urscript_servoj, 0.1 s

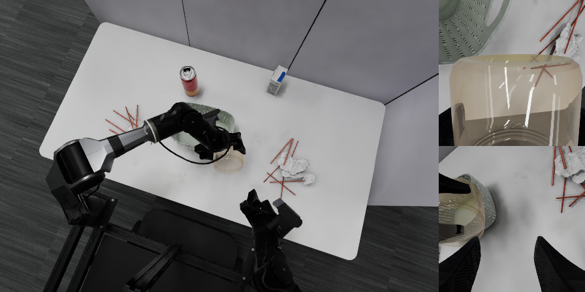R joints 59 44 -35 -36 55 97, 190 -196 231, 67 23 -71, -25 -83 -50, 46. L joints -40 115 -94 -34 57 -45, 296 -76 163, -9 -56 -82, 43 -76 48, 88. Camera 147 -100 945, 20 7 -98, 32 -95 0
servoj([1.0312, 0.7610, -0.6103, -0.6260, 0.9535, 1.7013]) # right
rq_move(138) # right
servoj([-0.6934, 2.0016, -1.6432, -0.5939, 1.0036, -0.7933]) # left
rq_move(30) # left

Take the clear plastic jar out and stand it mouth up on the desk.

servoj([1.1309, 0.8224, -0.6392, -0.7113, 0.9945, 1.9055]) # right
rq_move(140) # right
servoj([-0.7067, 2.0382, -1.6921, -0.7188, 1.0433, -0.8148]) # left
rq_move(43) # left
